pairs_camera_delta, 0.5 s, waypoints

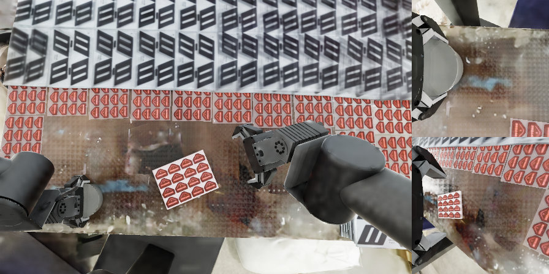R 89 55 618, -35 24 91, 31 94 -13, 106. L -352 184 729, -2 15 99, -5 -99 15, 97. Camera 756, 1 -14 -99

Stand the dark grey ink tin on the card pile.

R: position x=+0 y=+0 z=+0 grip=+1 | L: position x=+2 y=-2 z=-13 rotation rx=+0.0 ry=+0.1 rz=+0.0 grip=-41
